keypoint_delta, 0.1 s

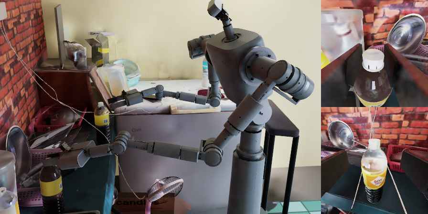R -289 685 1936, -93 21 -31, -32 0 95, 88. L -441 665 1212, -94 28 19, 20 0 98, 34. Base. Head -29 49. Camera 930, 0 34 94, 100 0 0

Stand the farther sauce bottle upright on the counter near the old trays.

R500500500499500504502500496 L502490500497499484504499515 B500500500 E500500
